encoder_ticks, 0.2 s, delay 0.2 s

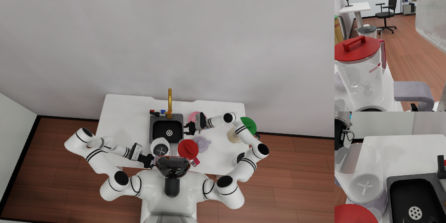R joints 46 72 60 77 -67 68 -66, 357 -83 240, 2 66 -75, 100 -2 1, 35. L joints -57 -55 22 -101 154 45 -10, 139 102 197, -18 -81 -56, -97 25 -5, 14. Camera -23 16 1345, 42 2 -91, 5 -100 0
2575,2863,2729,2924,1288,2816,1295,35,1399,1420,2302,902,3804,2560,1940,14

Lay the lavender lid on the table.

2627,2900,2732,2950,1302,2818,1327,34,1399,1420,2302,902,3804,2560,1940,0
